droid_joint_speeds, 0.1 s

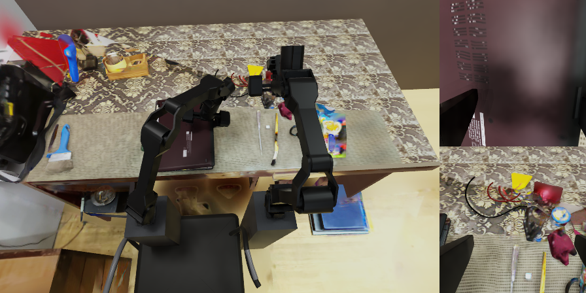R joints 0 71 73 -44 -1 -1, 354 -229 261, 74 2 -67, 2 -100 -1, 86. L joints -38 126 104 -74 -16 -38, 344 22 49, 9 28 -95, -1 -96 -29, 79. Camera -191 -30 845, 48 -2 -88, -5 -100 -1

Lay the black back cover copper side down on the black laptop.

[0.00, 0.00, 0.00, 0.00, 0.00, 0.00, 0.00, 0.17, -0.30, -0.48, 0.45, 0.27, 0.19, 0.07]
